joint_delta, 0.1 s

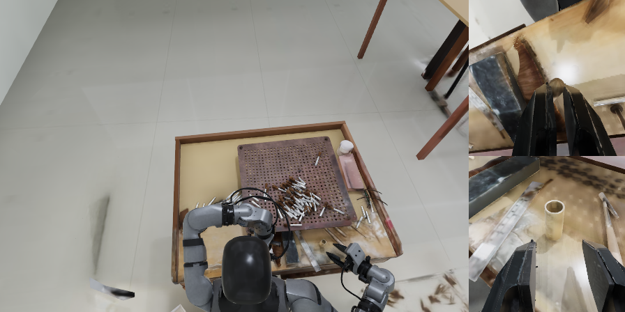R joints 27 -45 -44 1 36 5 83, 167 -300 31, 64 64 -42, 70 -71 -1, 36. L joints -118 29 -88 -4 -24 -23 -72, 161 -64 71, -20 -14 -97, 26 95 -19, 9. Camera -111 25 1011, 57 2 -82, 1 -100 -2

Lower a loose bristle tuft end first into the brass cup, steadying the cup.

R527473527501534465476501 L511504495515438576512497
